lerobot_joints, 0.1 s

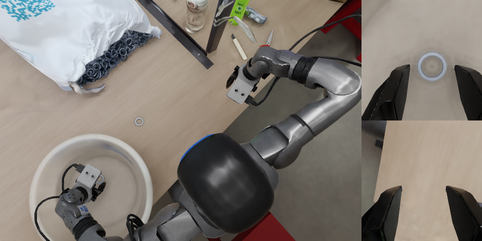R joints 24 -98 -11 -20 18 -14 58, 163 -223 134, -1 33 -94, 94 32 10, 41. L joints -26 73 -34 30 -16 -3 -59, 227 295 20, 12 -35 -93, -93 -37 2, 43. Camera 101 42 923, 12 -10 -99, -63 -77 0
{"right_j1.pos": 24.3, "right_j2.pos": -97.5, "right_j3.pos": -10.5, "right_j4.pos": -20.1, "right_j5.pos": 17.5, "right_j6.pos": -13.8, "right_j7.pos": 57.6, "right_grip.pos": 50, "left_j1.pos": -25.5, "left_j2.pos": 73.4, "left_j3.pos": -33.9, "left_j4.pos": 29.5, "left_j5.pos": -15.7, "left_j6.pos": -2.6, "left_j7.pos": -58.9, "left_grip.pos": 53}

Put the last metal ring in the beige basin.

{"right_j1.pos": 24.3, "right_j2.pos": -97.5, "right_j3.pos": -10.5, "right_j4.pos": -20.1, "right_j5.pos": 17.5, "right_j6.pos": -13.8, "right_j7.pos": 57.6, "right_grip.pos": 51, "left_j1.pos": -25.4, "left_j2.pos": 73.7, "left_j3.pos": -33.8, "left_j4.pos": 30.1, "left_j5.pos": -16.1, "left_j6.pos": -3.2, "left_j7.pos": -59.1, "left_grip.pos": 54}
